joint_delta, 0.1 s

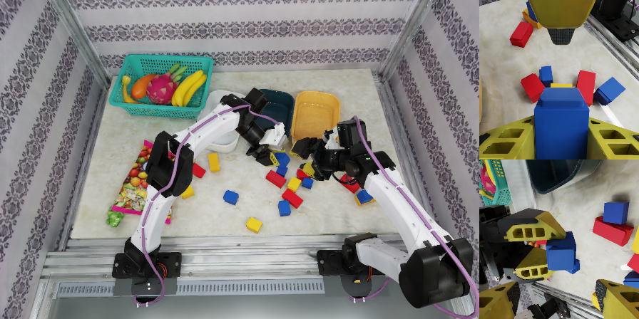R joints 13 62 47 -34 -36 57, 256 -148 178, 38 68 -62, -32 -53 -78, 61. L joints -40 130 114 -64 53 75, 284 -96 133, -41 -68 -60, -86 50 2, 31. Camera -164 10 939, 49 1 -87, -1 -100 -2

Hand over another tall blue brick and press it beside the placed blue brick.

R514517477573513517501 L500496496502497500469
